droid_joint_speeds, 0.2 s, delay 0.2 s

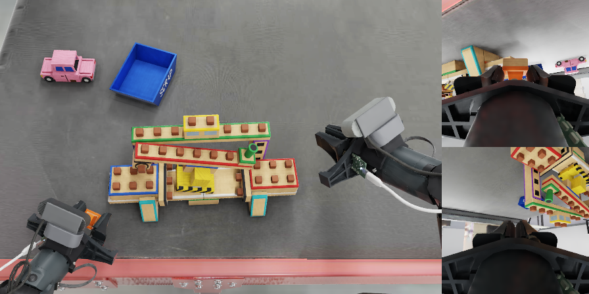R joints -14 64 -55 53 51 -69, 323 -215 243, 68 48 -56, -58 82 1, 0. L joints -14 57 -12 7 -8 4, 256 205 71, 79 -27 -55, 40 91 14, 31. Camera -6 -4 840, 46 -5 -88, -4 -100 3

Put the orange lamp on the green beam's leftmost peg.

[0.00, 0.00, 0.00, 0.00, 0.00, 0.00, 1.00, 0.01, 0.03, 0.03, -0.03, -0.05, 0.04, 1.00]
